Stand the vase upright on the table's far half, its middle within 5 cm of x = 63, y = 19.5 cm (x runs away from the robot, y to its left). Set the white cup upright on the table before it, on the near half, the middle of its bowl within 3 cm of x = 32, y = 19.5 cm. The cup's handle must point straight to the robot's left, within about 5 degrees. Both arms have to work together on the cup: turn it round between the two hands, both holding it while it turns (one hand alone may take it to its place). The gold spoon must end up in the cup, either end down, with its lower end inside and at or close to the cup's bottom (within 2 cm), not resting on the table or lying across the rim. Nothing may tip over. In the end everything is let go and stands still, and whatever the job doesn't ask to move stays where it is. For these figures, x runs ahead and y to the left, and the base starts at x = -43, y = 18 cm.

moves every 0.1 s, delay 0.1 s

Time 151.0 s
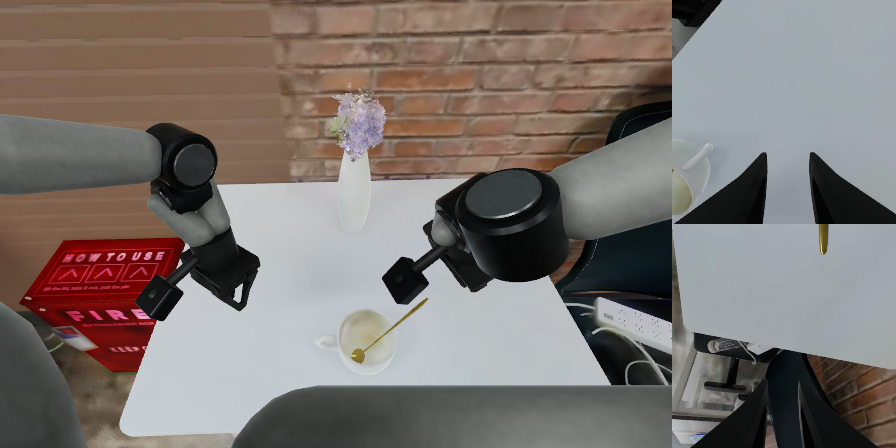C545 R549596319541590516463500593019e591505285 L461615319506599486422513561026e423517276

hold
hold
hold
hold
hold
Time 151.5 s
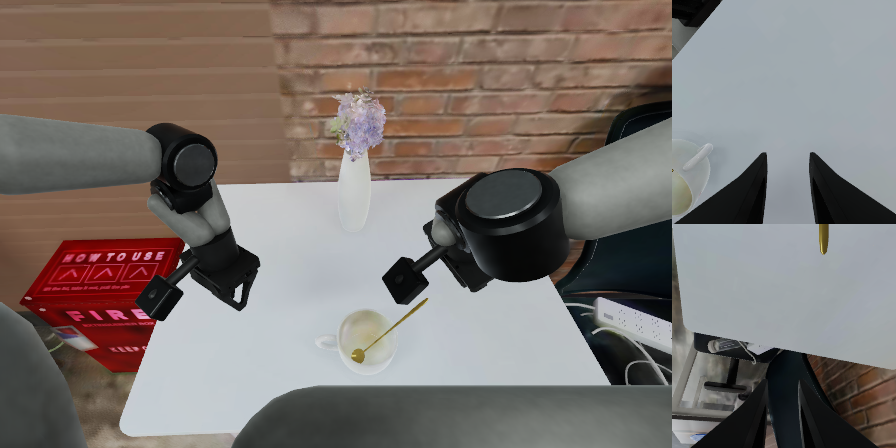C545 R549596319541590516463500593019e591505285 L461615319506599486422513561026e423517276

done
